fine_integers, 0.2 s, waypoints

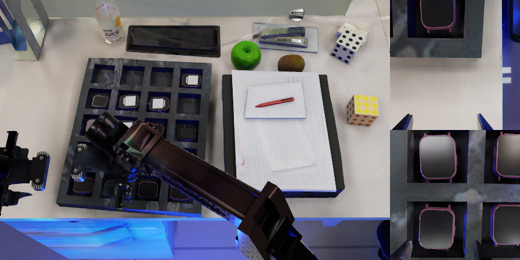R 303 175 62, 4 35 -94, 100 -7 2, 51. L 295 364 75, 10 -30 -95, -99 7 -12, 50. Camera 1 0 914, 45 0 -90, 0 -100 -1
30258,17481,6234,-21017,-19763,-4046,5062,29533,36419,7544,20062,-21936,4415,5014

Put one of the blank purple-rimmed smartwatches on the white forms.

30213,18073,6058,-21086,-19662,-3957,5148,29526,36420,7555,20065,-21937,4416,5128
